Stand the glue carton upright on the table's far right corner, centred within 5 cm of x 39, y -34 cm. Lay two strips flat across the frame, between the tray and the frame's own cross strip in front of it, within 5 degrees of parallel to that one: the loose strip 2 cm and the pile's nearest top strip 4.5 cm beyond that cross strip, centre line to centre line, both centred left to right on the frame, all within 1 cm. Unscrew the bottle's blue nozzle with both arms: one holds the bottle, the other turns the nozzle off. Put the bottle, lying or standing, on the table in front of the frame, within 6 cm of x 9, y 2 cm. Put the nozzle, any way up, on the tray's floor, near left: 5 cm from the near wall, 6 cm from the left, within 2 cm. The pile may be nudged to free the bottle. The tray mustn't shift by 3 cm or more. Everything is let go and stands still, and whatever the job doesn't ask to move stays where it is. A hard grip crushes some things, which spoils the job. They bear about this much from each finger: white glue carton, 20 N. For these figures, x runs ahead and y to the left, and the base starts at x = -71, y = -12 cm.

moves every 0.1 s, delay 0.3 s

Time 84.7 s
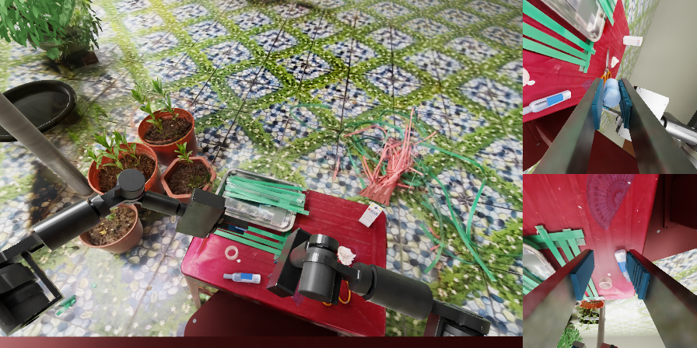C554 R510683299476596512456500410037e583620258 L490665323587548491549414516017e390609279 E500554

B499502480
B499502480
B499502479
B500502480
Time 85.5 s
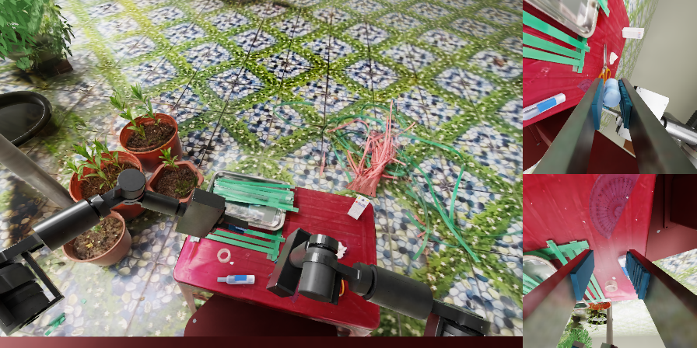C554 R508687301476596511457500410037e581623261 L487669326587548492549414517017e387613281 E500554

B500502480
B500502480
B499502485
B499502491
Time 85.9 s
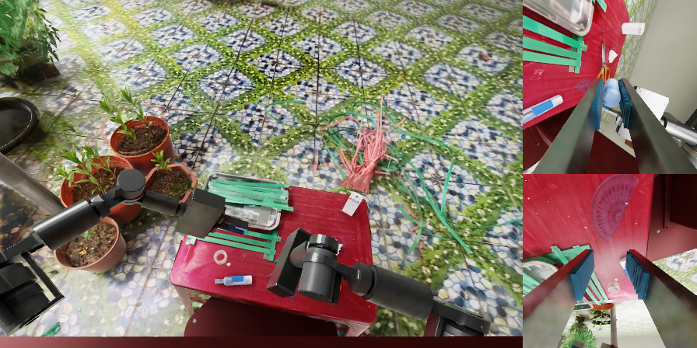C554 R508687301476596511457500410037e581623262 L487669326587548492549414517017e387613281 E500554

hold
hold
hold
hold
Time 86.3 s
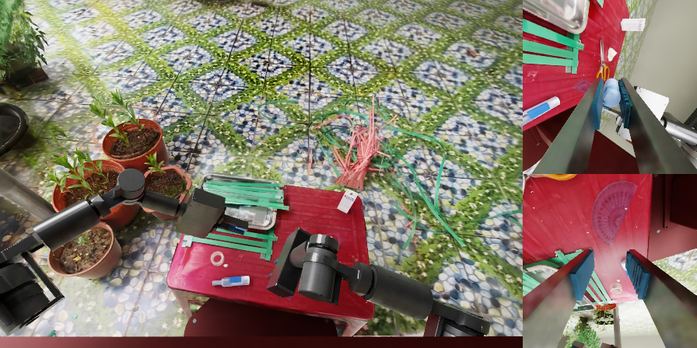C554 R507687301476596511458500409037e581623262 L487669326587548493548414517017e387613280 E500554

L500502500e502500501
L499505501501501502500e504500501
L498509502502502504500e506500502
L496514503503503506500e507501502
L494517504505503508500e509501502
L493520506506503510500e509501502
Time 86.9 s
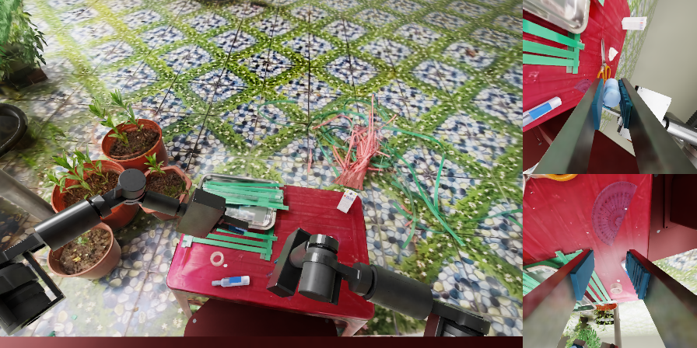C554 R507687301476596511458500409037e581623262 L486671326586550492551415515017e388613280 E500554

L491523508506504512500e512501503
L488523510507504513500e514501503
L486523513508504514500e514501503
L484523515508504515500e515500504
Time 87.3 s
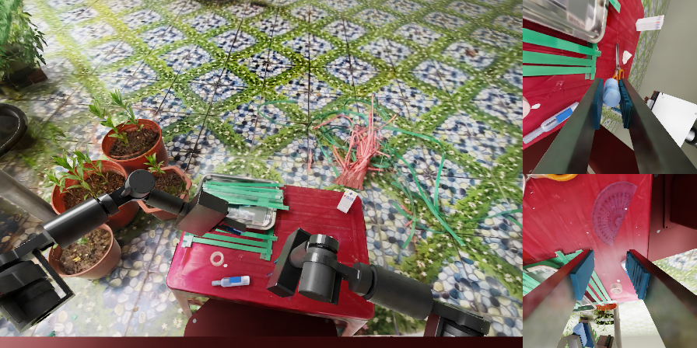C554 R507687301476596511458500409037e581623262 L483680328577564492564423506017e393613281 E500554

L482521517508504516500e516500503
L480518520509503517500e516500503
L479515522509503517500e515500502
L479512523509503516500e516499503
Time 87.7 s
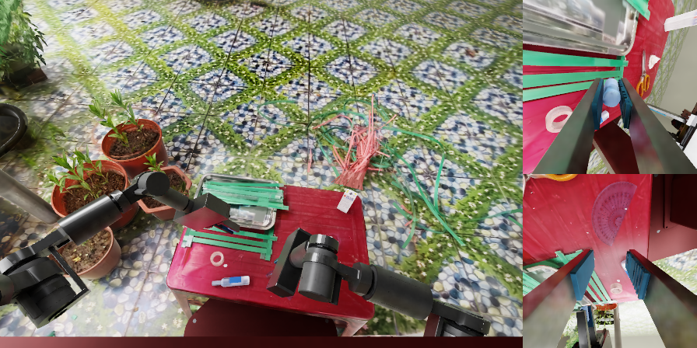C554 R507687301476596511458500409037e581623262 L475690334560580496580440493017e399613283 E500554

L478508524510502516500e515499502
L478504524509501516500e515499501
L479500524509501515500e515498502
L481497523509501513500e513498502
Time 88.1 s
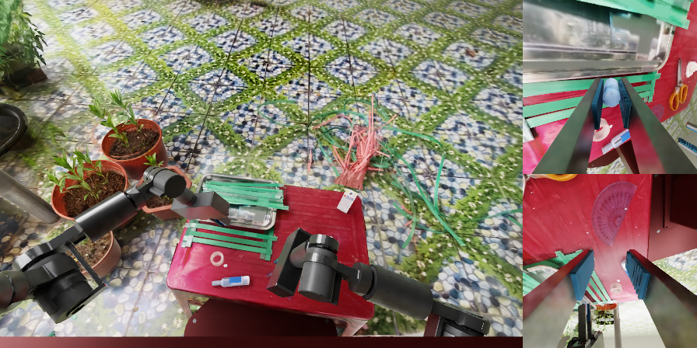C554 R507687301476596511458500409037e581623262 L466695344538592507592464483017e406613284 E500554

L483496521508500512500e513498502
L485494519507500511500e513497502
L487493517506500509500e511497502
L490494514505500507500e508497502
